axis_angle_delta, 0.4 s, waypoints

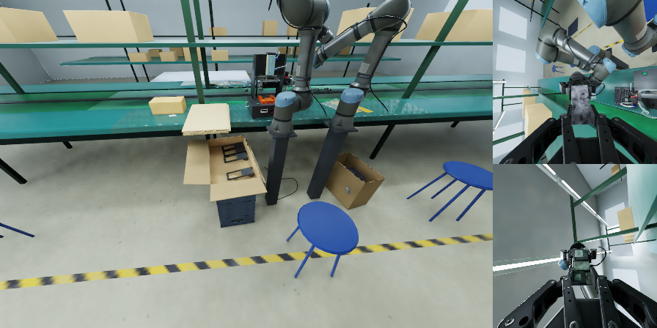R 339 35 1347, 30 75 59, -3 62 -78, 39. L 369 65 1370, -22 -76 -62, -1 64 -77, 39. Camera -926 608 1254, 77 -13 -63, -17 -99 0

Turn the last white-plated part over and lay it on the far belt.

right position: 0.0 0.0 0.1; gripper: 0.0
left position: 0.0 0.0 0.0; rotation: 0.49 0.51 -0.71 0.1; gripper: 0.6
